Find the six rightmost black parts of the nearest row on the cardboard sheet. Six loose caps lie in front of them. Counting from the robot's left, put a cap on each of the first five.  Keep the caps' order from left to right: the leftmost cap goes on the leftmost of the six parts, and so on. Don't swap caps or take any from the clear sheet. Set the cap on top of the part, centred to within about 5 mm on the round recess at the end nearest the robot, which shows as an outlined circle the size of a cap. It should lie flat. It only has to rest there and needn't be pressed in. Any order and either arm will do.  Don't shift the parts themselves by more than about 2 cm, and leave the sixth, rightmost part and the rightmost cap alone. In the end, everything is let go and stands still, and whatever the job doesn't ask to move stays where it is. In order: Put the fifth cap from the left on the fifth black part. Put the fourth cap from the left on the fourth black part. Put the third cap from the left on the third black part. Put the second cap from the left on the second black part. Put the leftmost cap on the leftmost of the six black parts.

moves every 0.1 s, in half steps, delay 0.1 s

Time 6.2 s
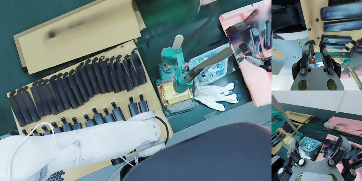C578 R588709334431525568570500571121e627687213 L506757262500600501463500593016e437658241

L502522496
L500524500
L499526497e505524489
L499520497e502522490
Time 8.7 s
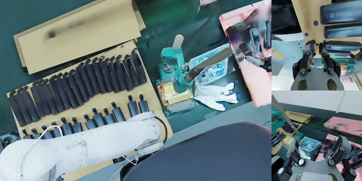C578 R588709334431525568570500571121e627687213 L506765263500600500463500593007e439664239

L496504498
L496502498
L497502496
L496494498
L496484498
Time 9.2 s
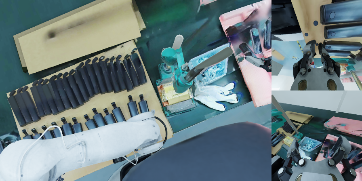C578 R588709334431525568570500571121e627687213 L505765263500600500463500593007e439663239

L499468502
L504458506
L501464516501498498500
L495474524501496498500
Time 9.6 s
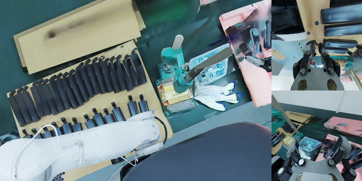C578 R588709334431525568570500571121e627687213 L505759263500600499463501593007e437661240

L489486532502494501500
L488494534502492501500
L491496529501494498500e496506494
L496496522e496508494
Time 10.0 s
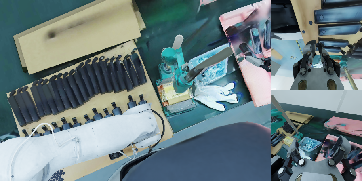C578 R588709334431525568570500571121e627687213 L503757268500600500460500591007e437660240

L497500516501496498500
L497502516
L497504516500496500500
L499504517
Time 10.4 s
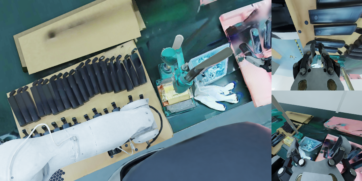C578 R588709334431525568570500571121e627687213 L501759271500600500457500591007e437661239

L502506510
L504506506
L505504503
L505500503
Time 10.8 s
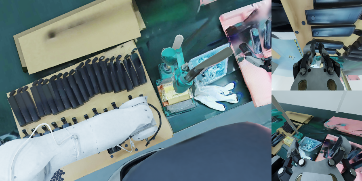C578 R588709334431525568570500571121e627687213 L501760272500600499457500590007e437662239

L504498502
L503498504
L503498504
L504498502
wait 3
L503500504
L505500504
L503500504
hold
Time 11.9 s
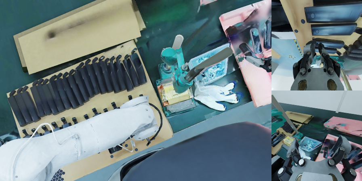C578 R588709334431525568570500571121e627687213 L502760272500600500457500590007e438662239

L500500500500500500509
L500500500500500500509
L500494500500500500506
L500488500
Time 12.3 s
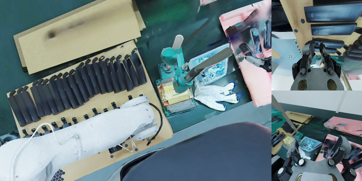C578 R588709334431525568570500571121e627687213 L502759272500600500457500590015e437662239

L496486480
L492488461
L492496441
L490500436
